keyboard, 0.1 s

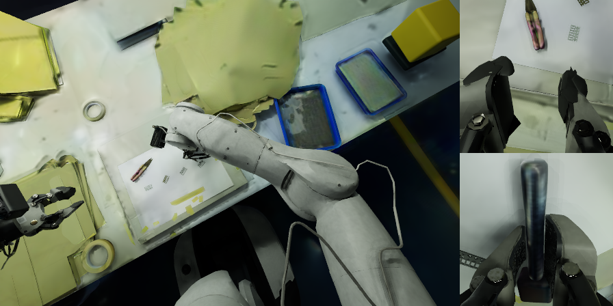R -134 665 151, -13 99 3, 20 -1 98, 13. L -428 519 -29, 62 58 52, 65 0 -76, 31. Camera 713, 0 98 18, 100 0 0

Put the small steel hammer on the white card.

R> d1 x13
